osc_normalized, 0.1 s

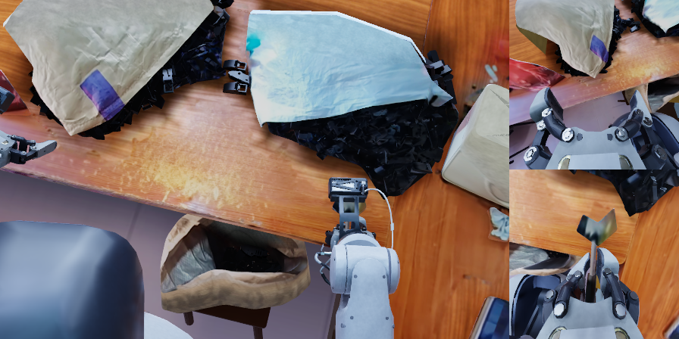R 449 -265 67, 55 11 -83, 21 -98 1, 10. L 451 341 209, 78 -22 -58, -26 -96 2, 126. Camera -6 -195 1364, 38 9 -92, 24 -97 0

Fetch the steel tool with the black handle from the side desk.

[0.028, 0.090, -0.021, 0.000, 0.000, 0.000, 1.00, 0.000, 0.000, 0.000, 0.000, 0.000, 0.000, -1.00]
